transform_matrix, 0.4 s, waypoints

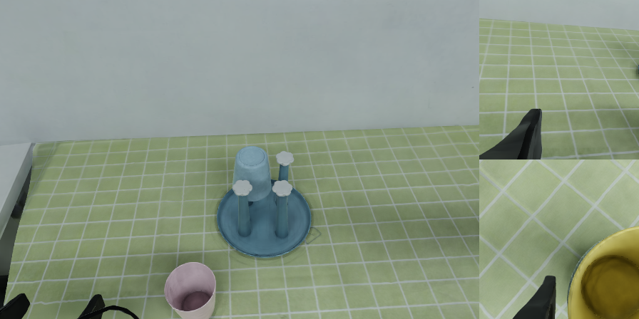R 200 -514 81, 30 -34 -89, -75 -66 0, 96. L 176 266 156, 94 -16 -31, -12 -98 14, 100. Camera 10 31 573, 69 1 -72, -2 -100 -4
right matrix: 0.591 -0.747 0.304 0.200 -0.668 -0.665 -0.335 -0.514 0.452 -0.005 -0.892 0.081; gripper: 0.096
left matrix: 0.332 -0.117 0.936 0.176 0.096 -0.983 -0.157 0.266 0.939 0.142 -0.315 0.156; gripper: 0.100

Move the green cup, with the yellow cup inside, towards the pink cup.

right matrix: 0.592 -0.745 0.306 0.201 -0.666 -0.666 -0.335 -0.514 0.454 -0.005 -0.891 0.079; gripper: 0.095
